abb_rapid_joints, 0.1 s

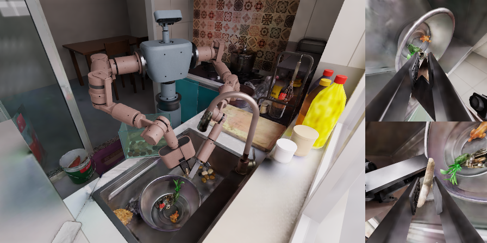R joints -6 81 -7 -45 105 68 38, 550 -154 -14, 4 31 -95, -8 -95 -31, 21. L joints 11 106 26 -37 -134 23 -79, 578 -141 -34, 27 -71 -65, 66 -36 66, 14. Camera 1101 -463 706, -73 38 -56, 46 89 0
T_ROB_R: MoveAbsJ [-6.4,80.8,-6.6,-45.2,104.9,68.0,37.9], vmax, fine, tool0;
T_ROB_R: g_MoveTo 21.2;
T_ROB_L: MoveAbsJ [11.0,106.0,25.6,-37.3,-133.6,23.2,-79.0], vmax, fine, tool0;
T_ROB_L: g_MoveTo 13.6;

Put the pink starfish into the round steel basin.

T_ROB_R: MoveAbsJ [-6.4,80.8,-6.6,-45.2,104.8,68.0,37.9], vmax, fine, tool0;
T_ROB_R: g_MoveTo 13.9;
T_ROB_L: g_MoveTo 10.3;
